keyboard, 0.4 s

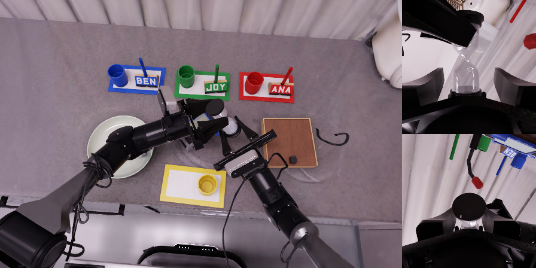R 75 584 241, -47 -3 88, -83 35 -43, 41. L 42 546 260, 94 -4 34, -28 45 85, 67. Camera 762, 1 94 35, 100 -1 0

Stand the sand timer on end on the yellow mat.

R> x41 L> x3
